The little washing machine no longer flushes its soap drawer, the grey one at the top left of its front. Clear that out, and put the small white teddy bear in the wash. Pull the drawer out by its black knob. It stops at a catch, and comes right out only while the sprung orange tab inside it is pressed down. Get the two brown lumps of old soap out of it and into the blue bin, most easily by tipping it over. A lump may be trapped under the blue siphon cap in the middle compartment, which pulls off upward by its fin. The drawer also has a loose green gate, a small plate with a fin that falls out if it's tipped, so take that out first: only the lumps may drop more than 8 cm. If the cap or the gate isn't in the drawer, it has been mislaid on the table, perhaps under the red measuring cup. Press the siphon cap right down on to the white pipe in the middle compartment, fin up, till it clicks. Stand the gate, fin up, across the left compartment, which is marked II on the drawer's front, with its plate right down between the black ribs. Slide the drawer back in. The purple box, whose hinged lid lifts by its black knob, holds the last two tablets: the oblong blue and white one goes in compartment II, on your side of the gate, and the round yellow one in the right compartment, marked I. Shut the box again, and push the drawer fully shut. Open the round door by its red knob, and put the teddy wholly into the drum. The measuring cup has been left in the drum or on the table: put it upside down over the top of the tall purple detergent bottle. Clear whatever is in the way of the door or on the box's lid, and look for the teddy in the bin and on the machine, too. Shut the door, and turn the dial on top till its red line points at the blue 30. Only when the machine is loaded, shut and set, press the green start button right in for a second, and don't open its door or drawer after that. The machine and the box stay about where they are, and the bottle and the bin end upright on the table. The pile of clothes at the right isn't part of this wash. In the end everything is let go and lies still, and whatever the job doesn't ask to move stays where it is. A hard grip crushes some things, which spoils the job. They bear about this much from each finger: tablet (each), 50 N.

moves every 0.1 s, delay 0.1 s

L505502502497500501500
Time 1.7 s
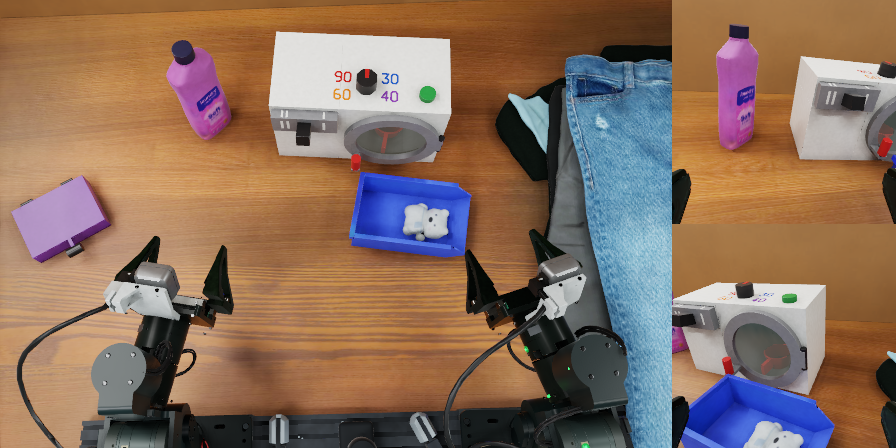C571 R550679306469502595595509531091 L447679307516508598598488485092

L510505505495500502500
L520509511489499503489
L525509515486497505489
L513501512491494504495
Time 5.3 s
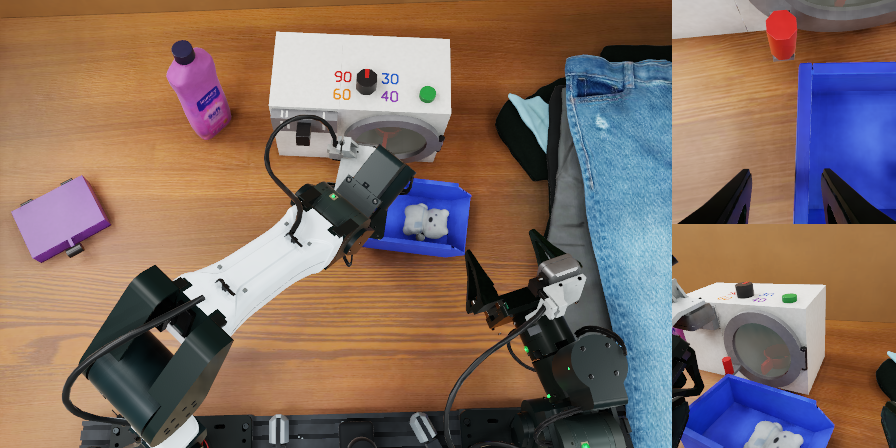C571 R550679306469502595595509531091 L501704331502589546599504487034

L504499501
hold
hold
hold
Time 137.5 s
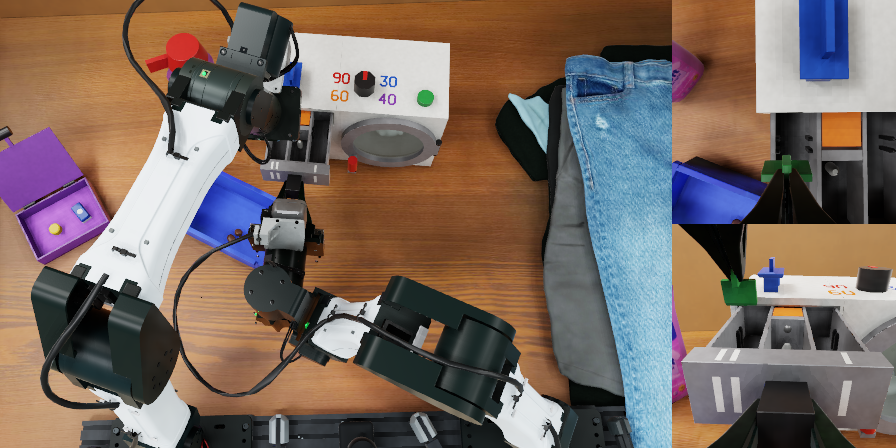C571 R483693333510496599600499490020 L473677351504591541600500491003

L503499507
L503499507
L503500507
L502500505
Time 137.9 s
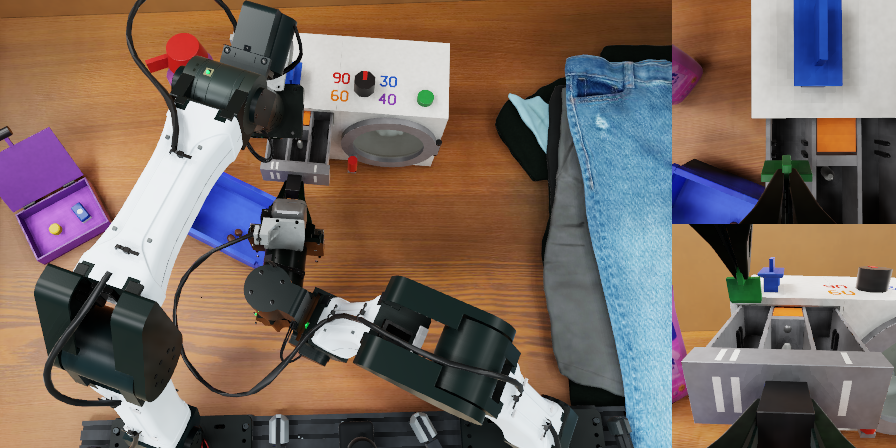C571 R483693333510496599600499490020 L473677353503591542600500492003

L501500503
hold
hold
hold
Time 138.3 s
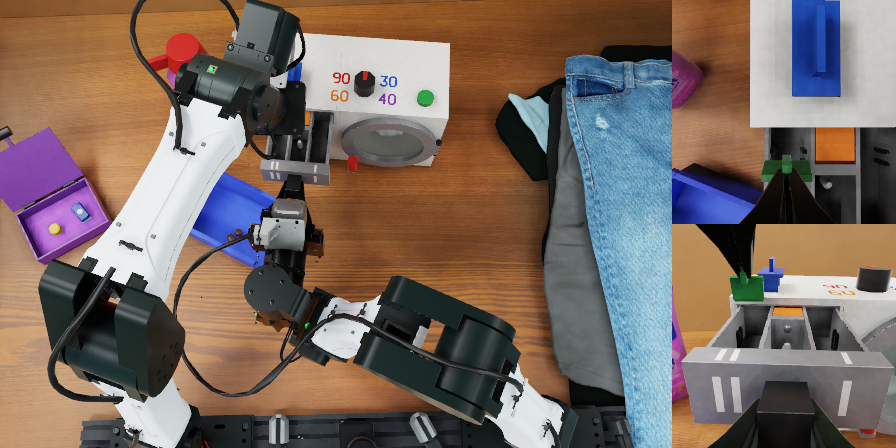C571 R483693333510496599600499490020 L474676353503591542600500492003

hold
L501502498
L501503496
L501506496499500501498
L499510495497500502498
L498514495496500502498
L498517496495500502498
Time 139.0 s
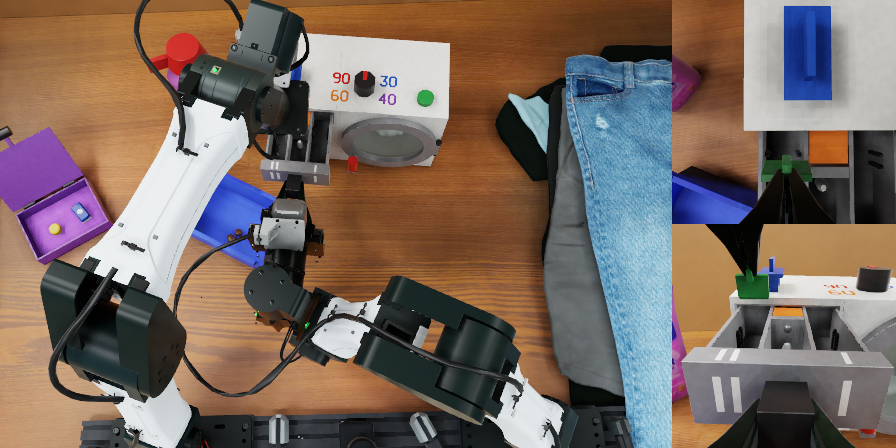C571 R483693333510496599600499490020 L474677354503591542600501492003

L498519495495500502498
L498519495495500502498
L498518495494500502498
L498520495494500503498
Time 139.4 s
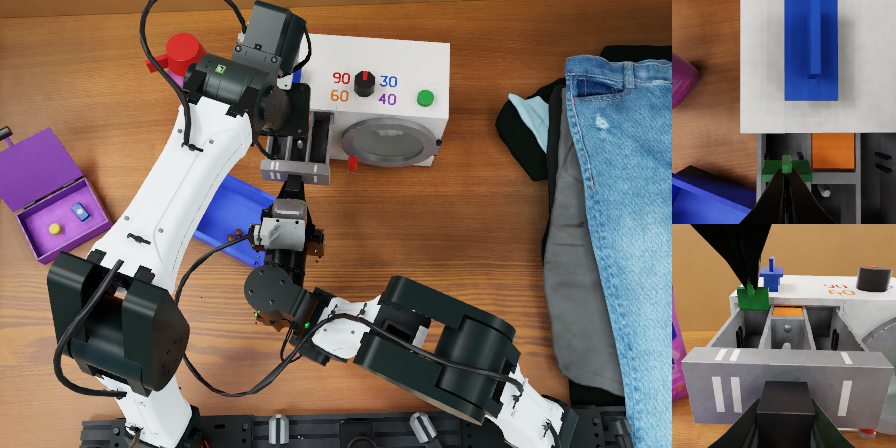C571 R483693333510496599600499490020 L474679354502591541600502492003

L498519496494500502498
L499517496495500502498
L499513496496500501498
L499514496495500502498
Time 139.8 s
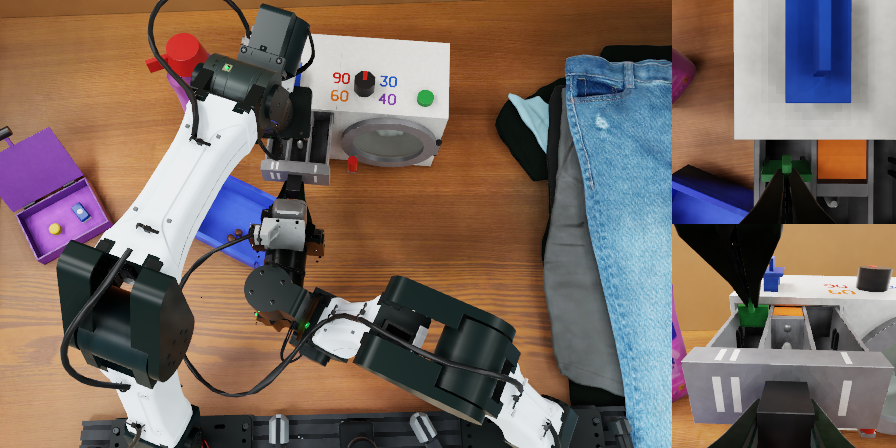C571 R483693333510496599600499490020 L474683354500592538600503492003

L499517496494500502498
L499516496495500502498
L499511495496500501498
L500507494496500500498
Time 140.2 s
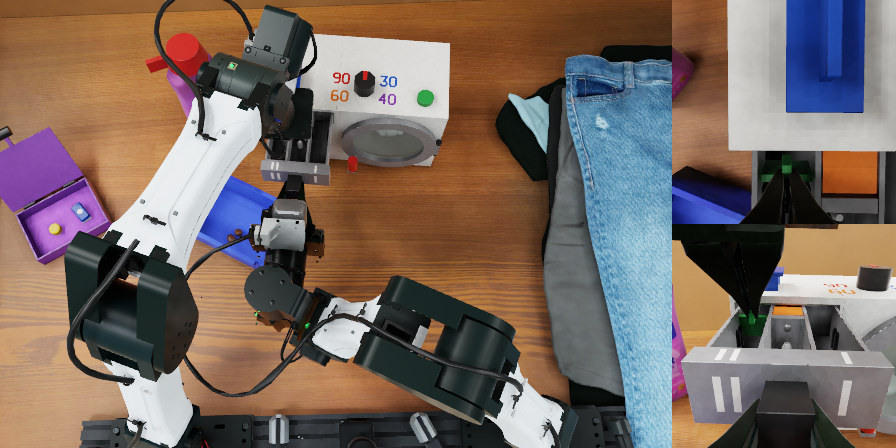C571 R483693333510496599600499490020 L474685355499593537600504492003

L500507494496500500498
L500507494497500500498
L500505494497500500498
L500505494497501500498
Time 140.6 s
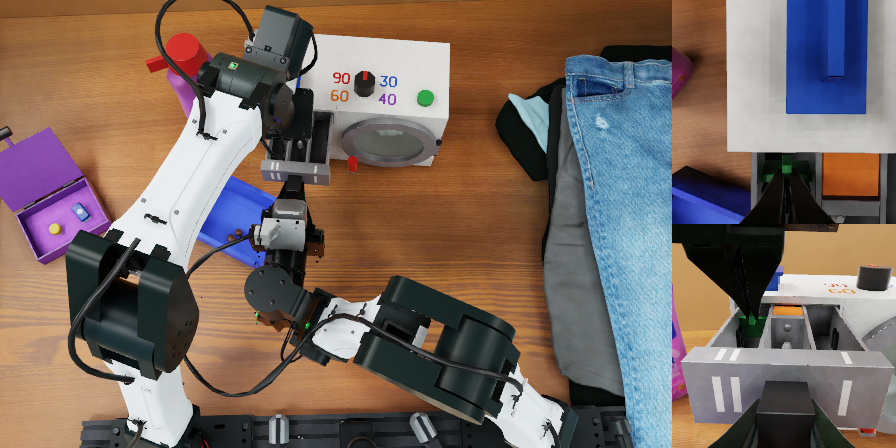C571 R483693333510496599600499490020 L474686355499593536600504492003

L500505494
L500504495
L500504495
L499504496
L499504496
L499504496
L499504496
L500504496
L499503496
L500503496
L500503496
L500502496
L500502496
L500502496
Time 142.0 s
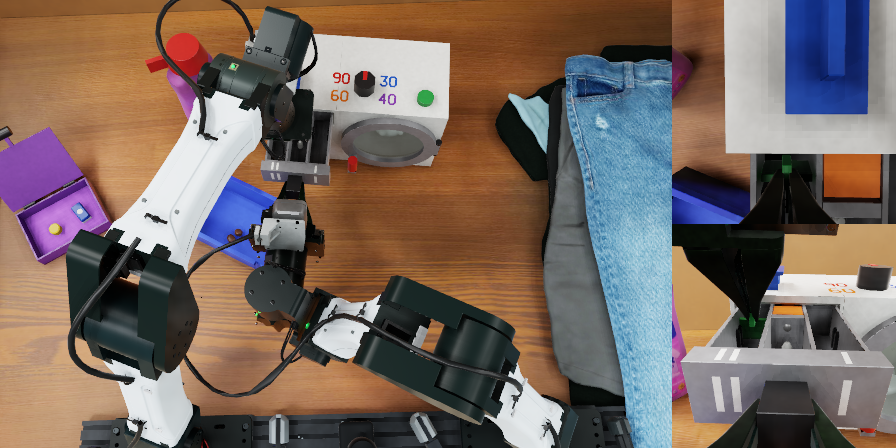C571 R483693333510496599600499490020 L474686355499593536600504492002

L500502497
L500500498
L500501498
L500501498
L500501498
L500500498
L500500498
L500500498
L500501498
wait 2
L500491498
L500481498
L500472499
L501465500
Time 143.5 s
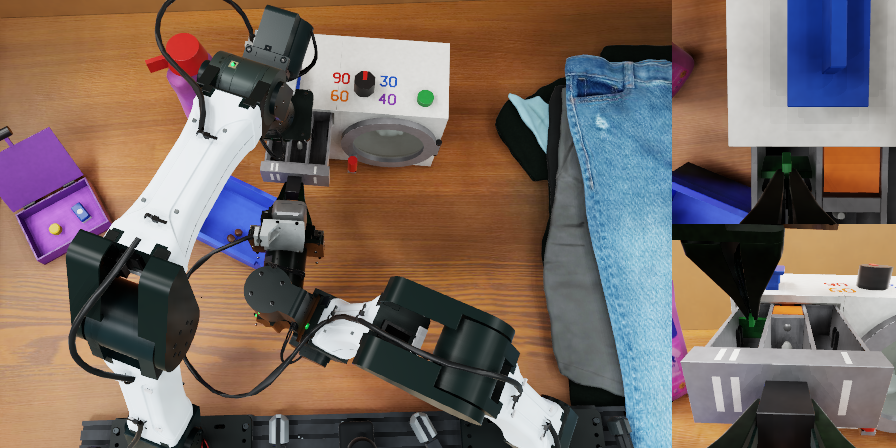C571 R483693333510496599600499490020 L474683354498594534600505492003

L501474501
L503481510505499499498
L503480520509498499498
L503481520509498499498
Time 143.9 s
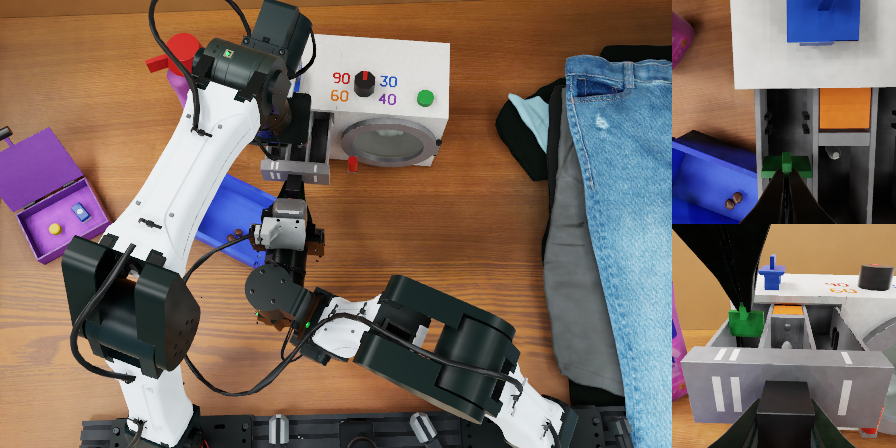C571 R483693333509496600600499491020 L474681348498597526599505490003

L503483520509498499498
L503484520509499499498
L502486516508499499498
L501490512506499499498
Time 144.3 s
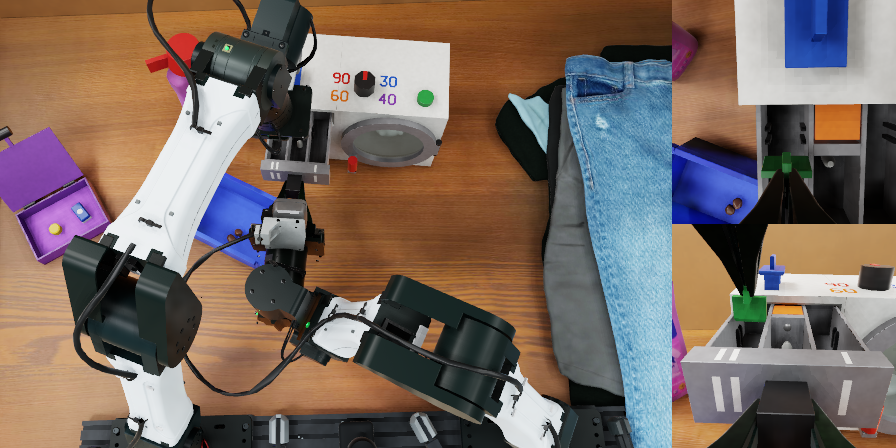C571 R483693333509496600600499491020 L474679352499595531600504491003

L499495506503499500498
L498498503
L498499502
L499499502
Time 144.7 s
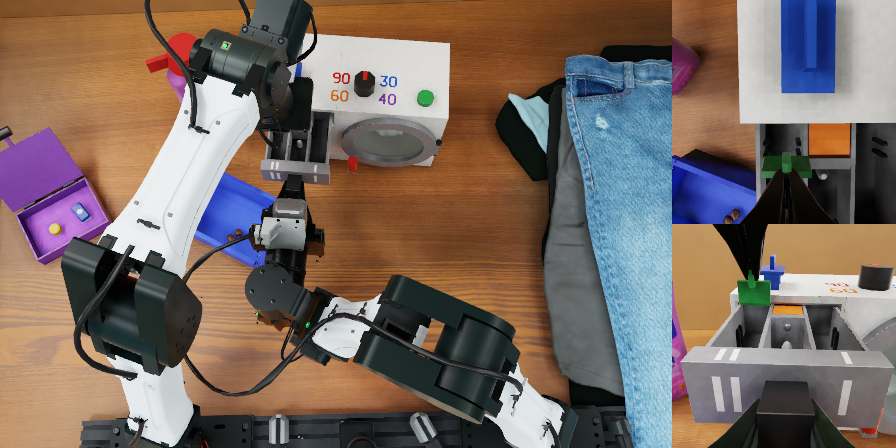C571 R483693333509496600600499491020 L475677353499594533600504491003

hold
hold
hold
hold
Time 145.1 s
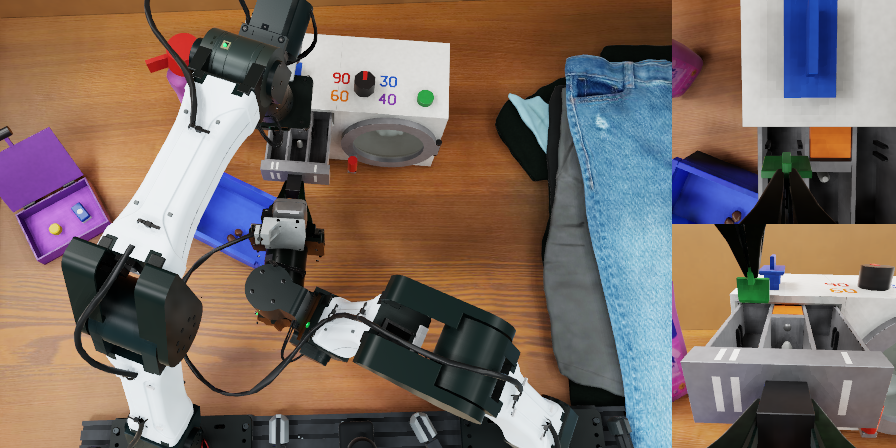C571 R483693333509496600600499491020 L474677353499594533600504492003

L497499498504500499498
L496498497508500497498
L492498490507500497498
L493491486504501498498
L494491489
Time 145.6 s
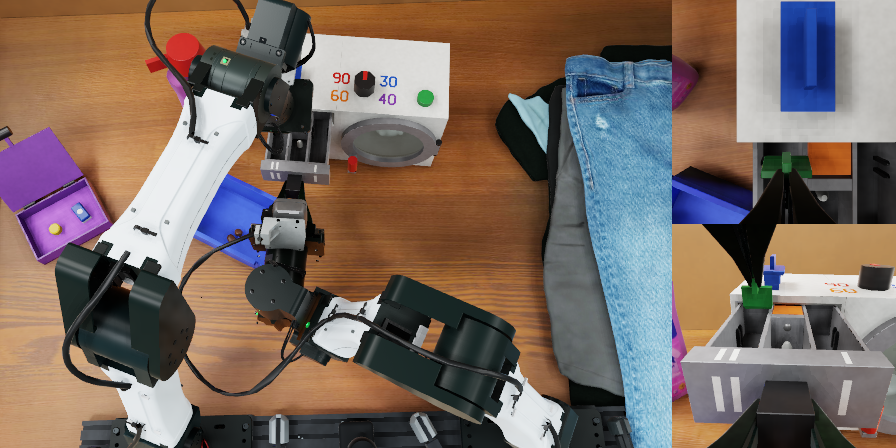C571 R483693333509496600600499491020 L475679354501592540600502492003

L496493492
L496494492
L496494492
L496493493
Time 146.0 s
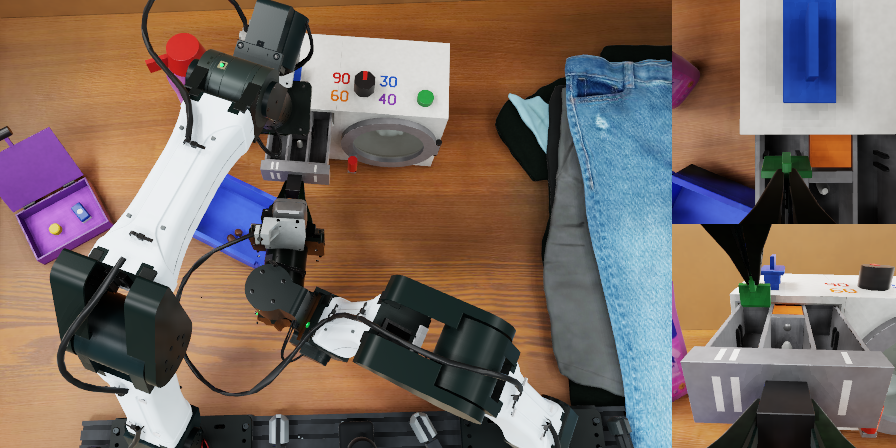C571 R483693333509496600600499491020 L474679354501592540600502492003

L497492495
L498494496
L498499497
L499502499
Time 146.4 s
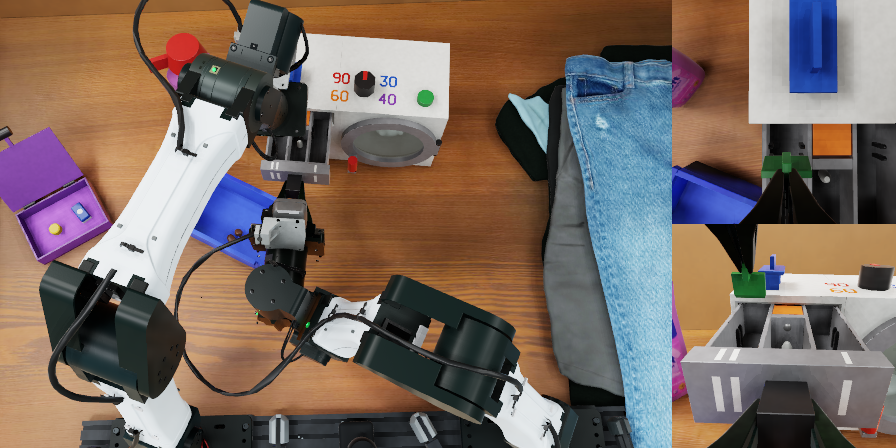C571 R483693333509496600600499491020 L474676352502591542600502492003

L500502500
hold
hold
hold
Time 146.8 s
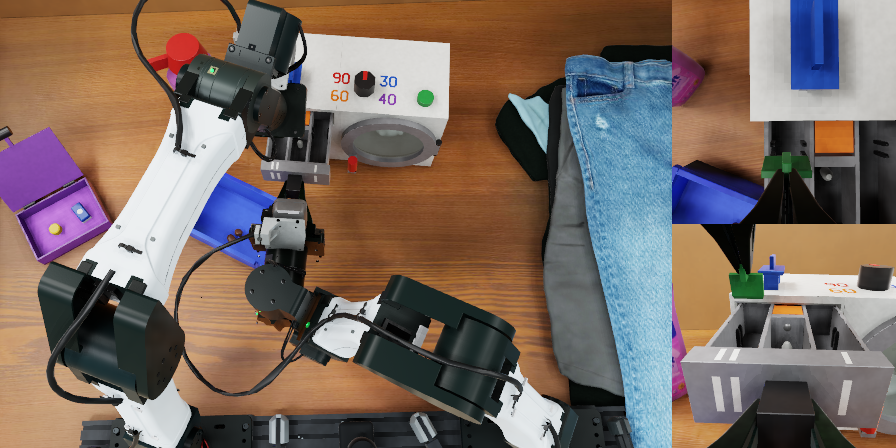C571 R483693333510496599600499490020 L473676352502591542600502491003

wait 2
L501501500492500501498
L503500500484500502498
L505499507489500500498
L506504511496500499498
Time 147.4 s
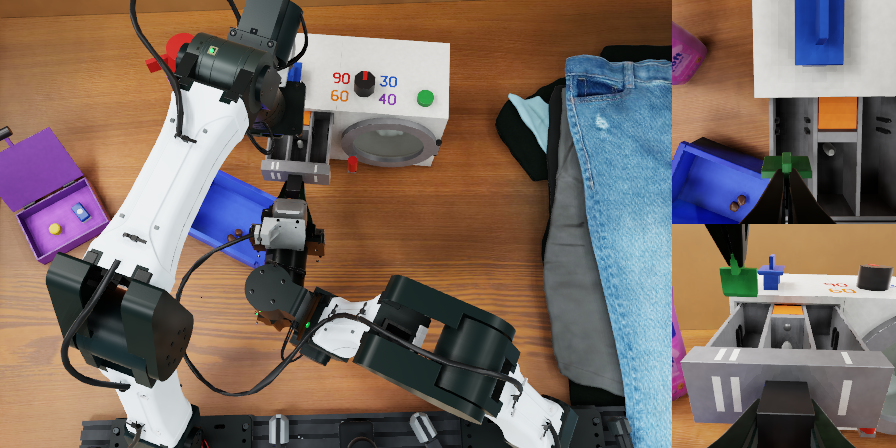C571 R483693333510496599600499490020 L473675351500595530600503491003

L504505506
L503503505
L502504504
L502506504
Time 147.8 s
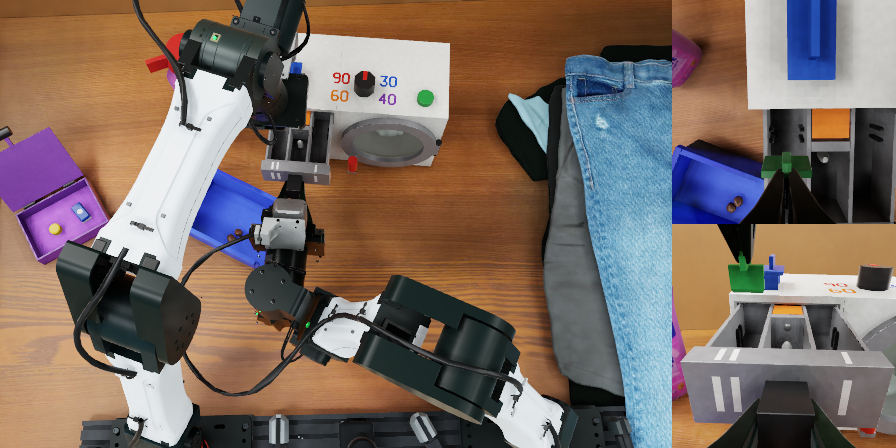C571 R483693333510496599600499490020 L474675352501596530600502491003

L502506503
L501504502
hold
hold
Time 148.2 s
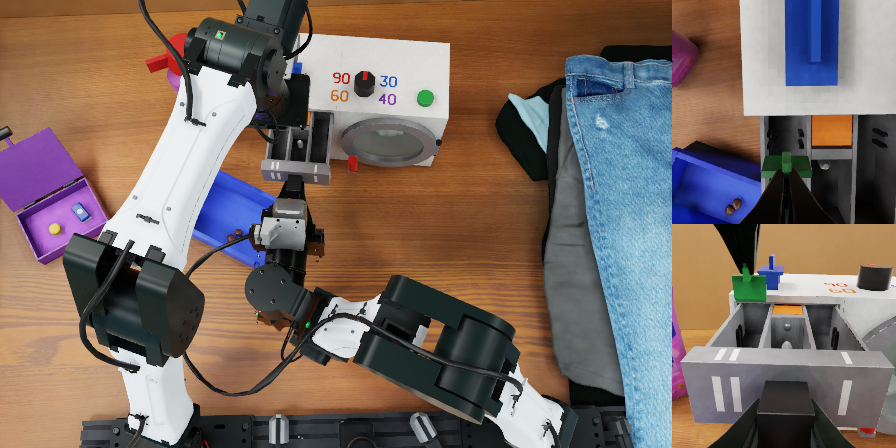C571 R483693333510496599600499490020 L474676352501596528600502491003

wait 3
L499501500
L499502499499500500498
L499506499498500500498
L499509500497499501498
L499512500497499501498
L499513500497499502498
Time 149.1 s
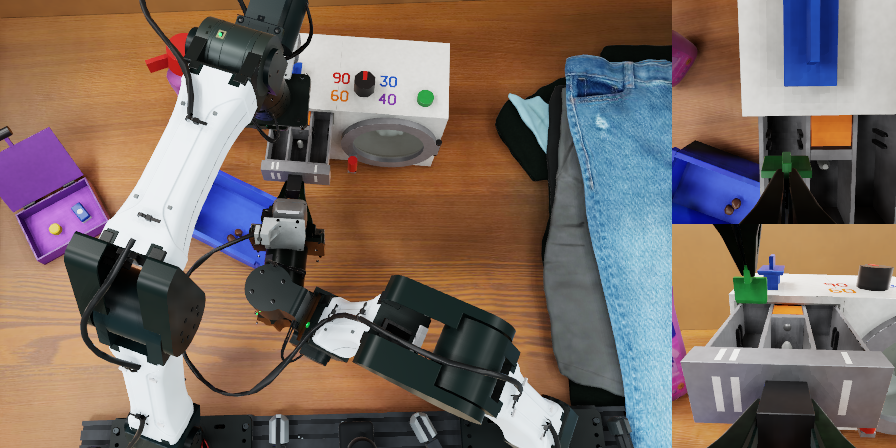C571 R483693333510496599600499490020 L474678352500596526600502491003

L499512500497499502498
L499514500497499502498
L499515500496500502498
L499514499496500501498
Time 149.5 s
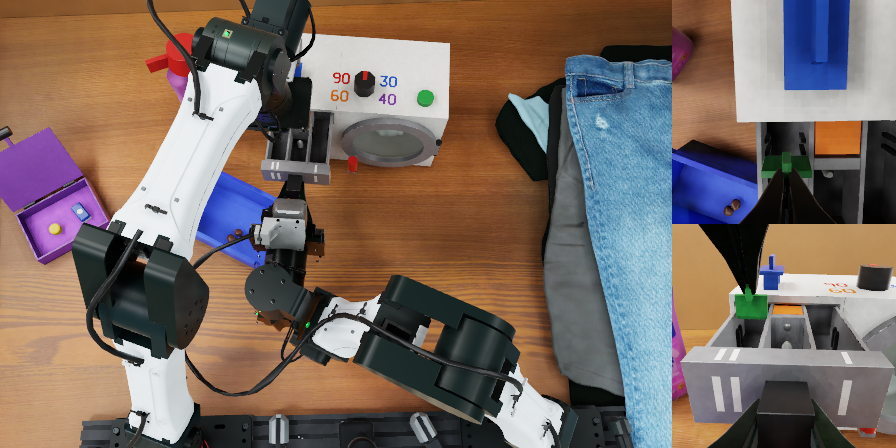C571 R483693333510496599600499490020 L474681353499597524600503490003

L499511499497500501498
L500509500
L500510501497500502498
L500511501497500502498
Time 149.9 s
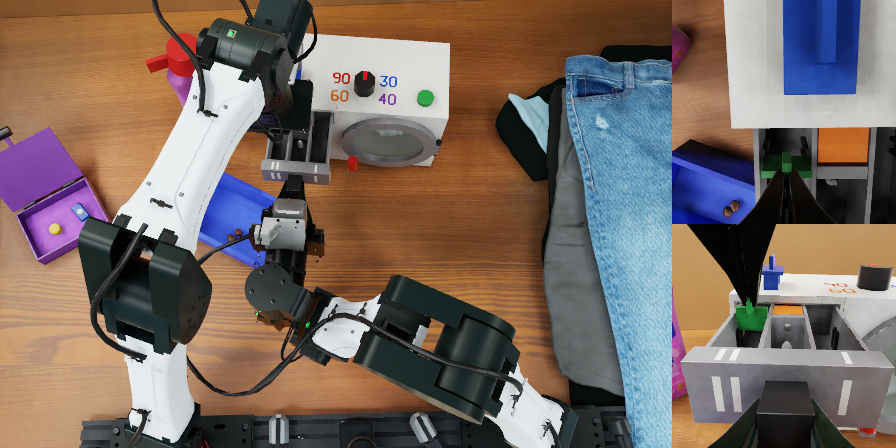C571 R483693333510496599600499490020 L474683353499597523599503490003

L500512501497500502498
L500511500497500501498
L500507500
L500505500
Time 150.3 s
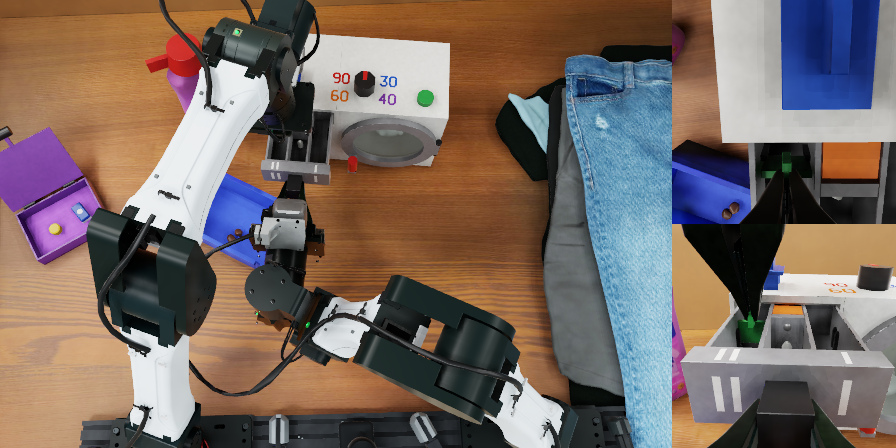C571 R483693333510496599600499490020 L474686353498598519599504490003

L500502500
hold
hold
hold
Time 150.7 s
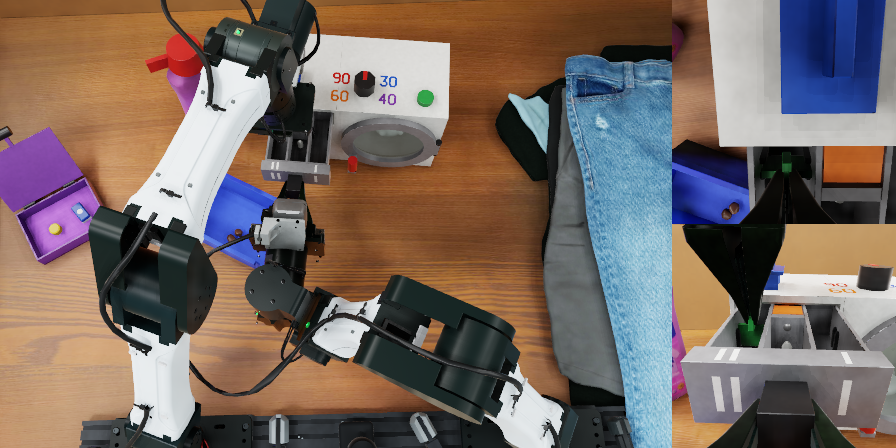C571 R483693333510496599600499490020 L474686353497598519599504490003

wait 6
L500500500500500501514
L500500500500500501509
L500500500500500500505
hold
hold
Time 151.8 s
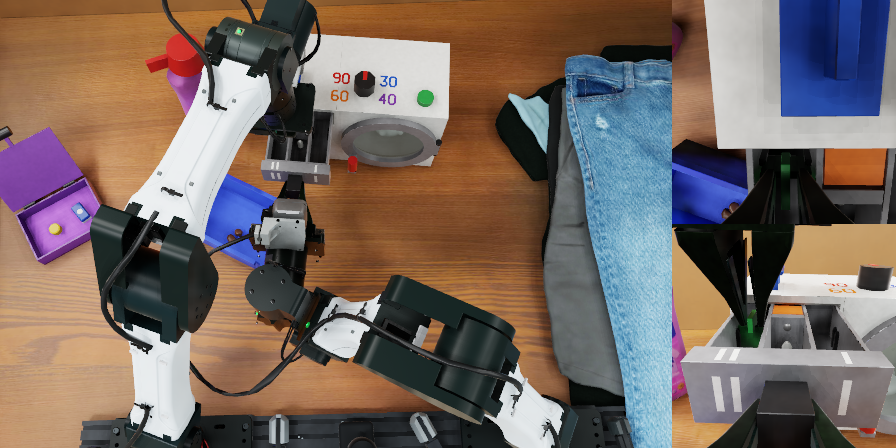C571 R483693333510496599600499490020 L474687353497598519599505490012

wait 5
L500497500
L500494500
L500486501
L501480502
L502475507504500500500
L503472511507500499500
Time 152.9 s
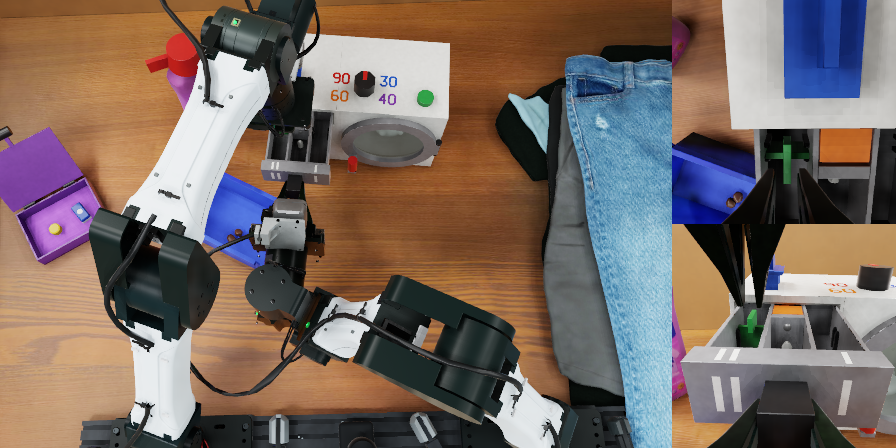C571 R483693333510496599600499490020 L475679354498598520599504490012

L505472518511500499500
L506473524514500499500
L505482524513499500500
L504490522511499501500
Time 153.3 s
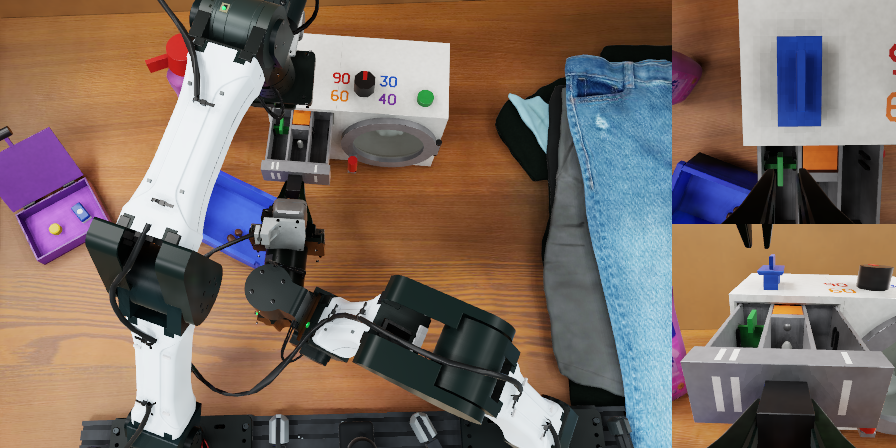C571 R483693333510496599600499490020 L476671360501594533600502491012

L503496517508499501500
L502498515507500501500
L502498512506500501500
L501500507503500502500
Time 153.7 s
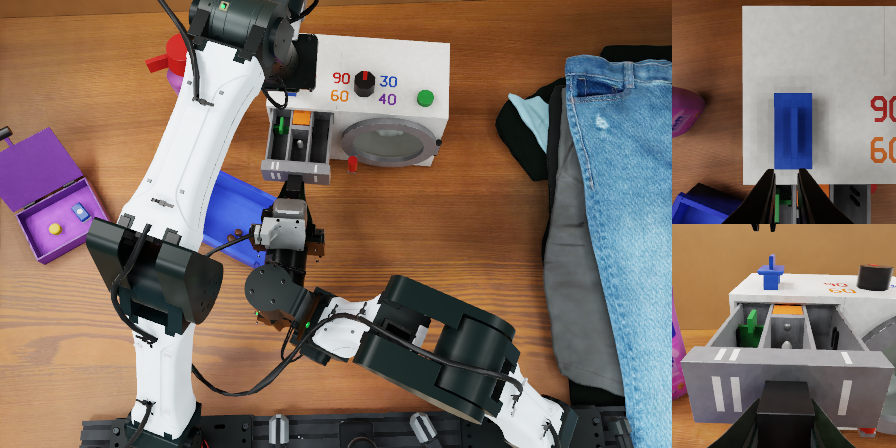C571 R483693333510496599600499490020 L477669365502591541600501492012

L500503506503500502500
L501503508504500502500
L501505509503500502500
L500505505502500503500
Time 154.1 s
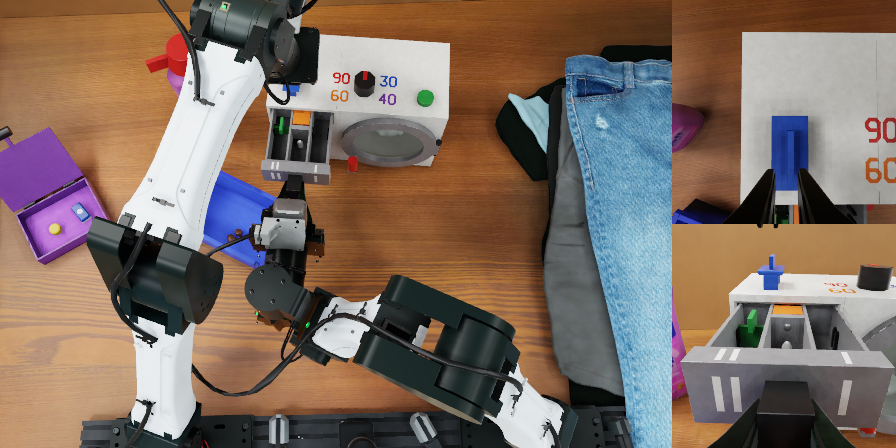C571 R483693333510496599600499490020 L478668368502590544600501492012

L500505504
L500506502
L499507500
L500507500
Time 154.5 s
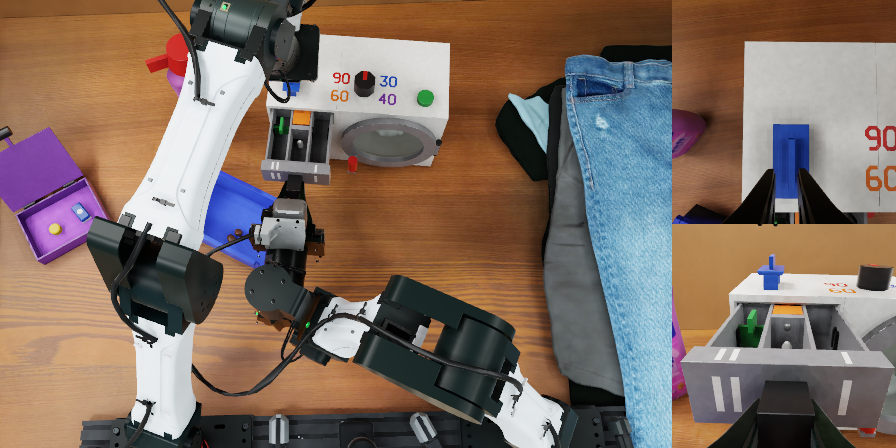C571 R483693333510496599600499490020 L477668369502589546600502493012

L500507500
L500505500
L501503499
L502502499
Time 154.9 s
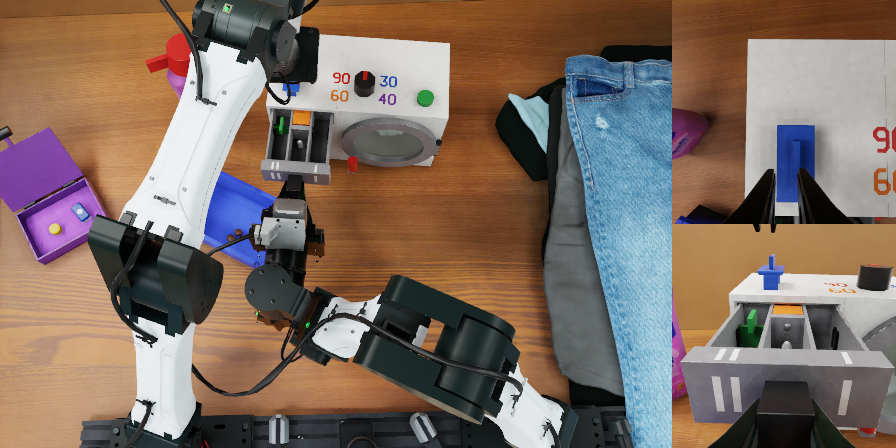C571 R483693333510496599600499490020 L477669369500589545600504493012

hold
hold
hold
hold
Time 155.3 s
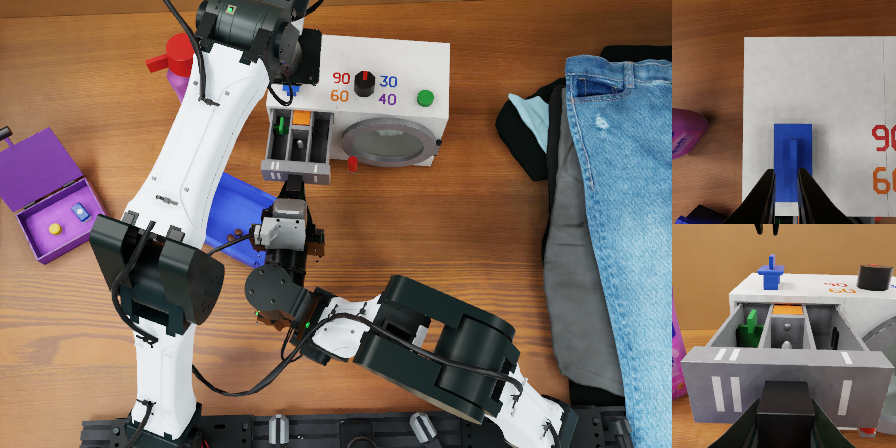C571 R483693333510496599600499490020 L478670369500589545600504492012

hold
L502503502
L504506503
L504507502
L503510500
L501512500
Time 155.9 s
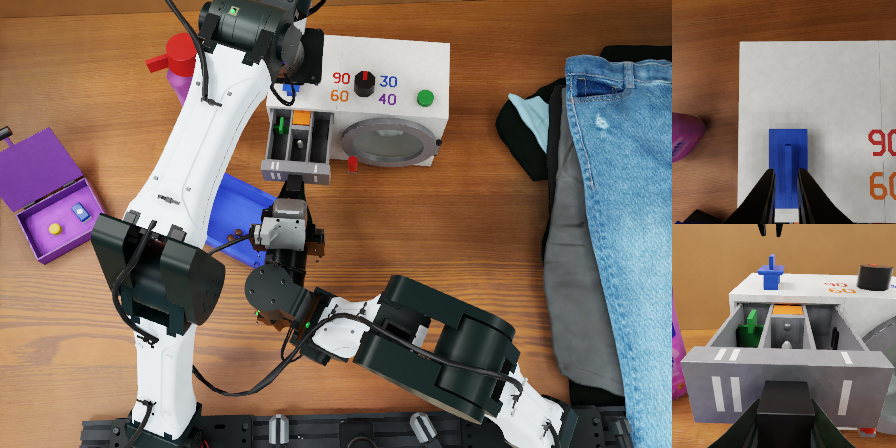C571 R483693333510496599600499490020 L479671369500589546600504492012

L500511500
L500507499
L500505499
L500504499
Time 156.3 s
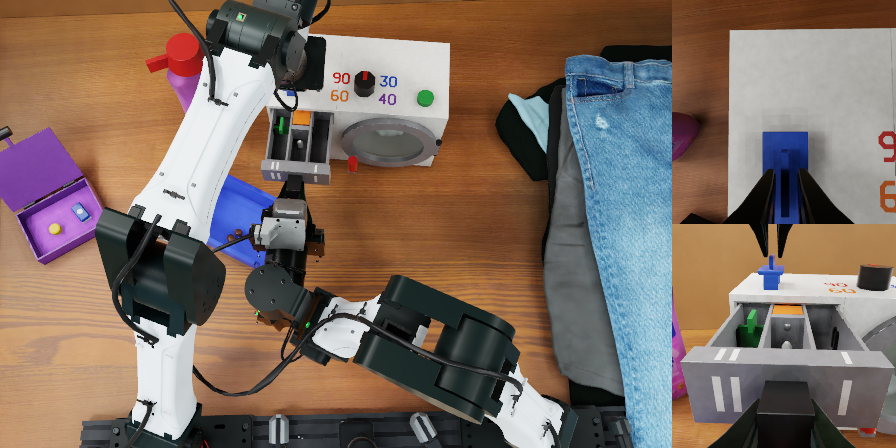C571 R483693333510496599600499490020 L479676370500590545600505492012

L499498498
L499495497
L499495496
L499495496
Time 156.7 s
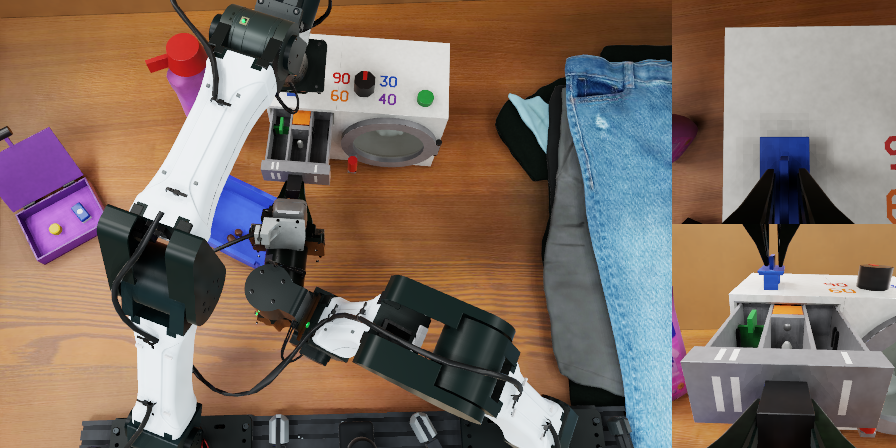C571 R483693333510496599600499490020 L479677370500589545600505492012

L499495496
L499495496
L499495496
L499495497
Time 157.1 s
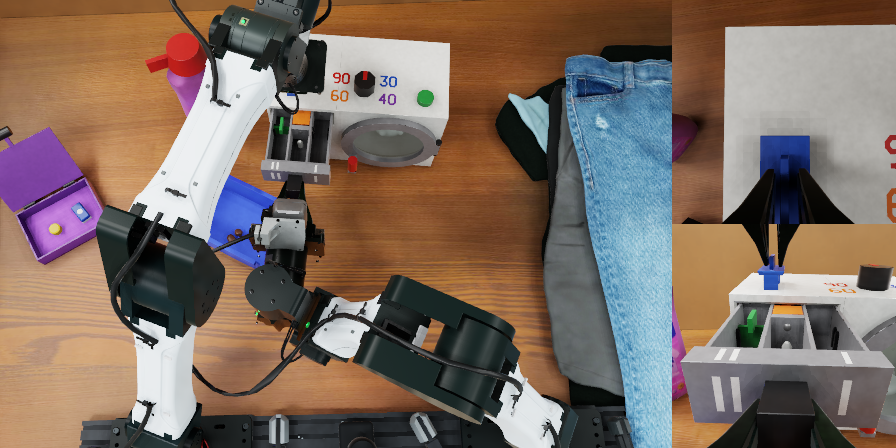C571 R483693333510496599600499490020 L479677370500589545600505492012

L500495498
L500495499
L500495499
L500496499
